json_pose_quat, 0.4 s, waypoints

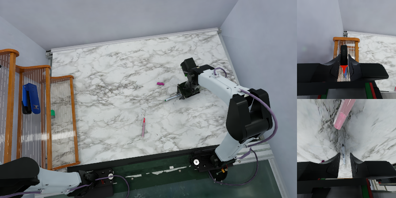R 352 -214 13, 0 -2 -100, -97 -24 1, 35. L 490 523 320, 87 9 -49, 10 -99 -1, 25. Camera 149 -1 766, 27 -4 -96, -16 -99 0
{"right": {"position": [0.352, -0.214, 0.013], "rotation": [0.011, 0.788, -0.616, 0.006], "gripper": 0.035}, "left": {"position": [0.490, 0.523, 0.320], "rotation": [0.029, -0.862, -0.041, -0.505], "gripper": 0.025}}

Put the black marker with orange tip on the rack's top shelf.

{"right": {"position": [0.358, -0.211, 0.011], "rotation": [0.009, 0.789, -0.614, 0.009]}, "left": {"position": [0.491, 0.522, 0.314], "rotation": [0.024, -0.864, -0.044, -0.502], "gripper": 0.000}}
